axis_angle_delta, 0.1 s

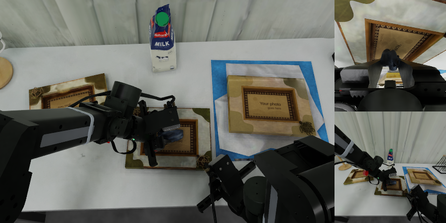R 327 -89 27, 70 54 -47, -62 79 -1, 0. L 401 15 40, 13 -62 -77, 98 22 -1, 28. Camera 152 -5 702, 44 3 -90, 3 -100 -2

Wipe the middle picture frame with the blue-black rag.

right position: -0.6 -0.4 -1.1; rotation: -0.48 0.86 -0.16 3.2
left position: -2.6 3.8 -1.0; rotation: 0.84 0.52 0.15 3.4; gripper: 0.0
